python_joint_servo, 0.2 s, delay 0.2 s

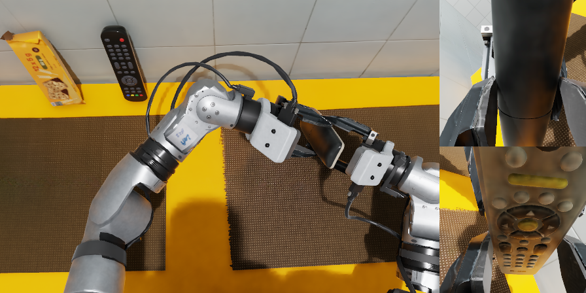R joints -20 -39 -11 10 15 -20 69, 315 -157 155, 51 83 -22, 77 -32 55, 45. L joints -77 15 -47 42 -21 -21 -61, 298 -143 186, -19 -94 -29, -76 33 -56, 43. Camera 149 0 701, 25 0 -97, 1 -100 0
right.servo_j([-0.347, -0.683, -0.199, 0.177, 0.267, -0.356, 1.198])
right.gripper.move(0.045)
left.servo_j([-1.342, 0.262, -0.820, 0.740, -0.363, -0.371, -1.063])
left.gripper.move(0.043)

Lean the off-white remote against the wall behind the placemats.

right.servo_j([-0.346, -0.673, -0.196, 0.170, 0.256, -0.352, 1.192])
right.gripper.move(0.000)
left.servo_j([-1.342, 0.261, -0.820, 0.740, -0.363, -0.371, -1.063])
left.gripper.move(0.000)
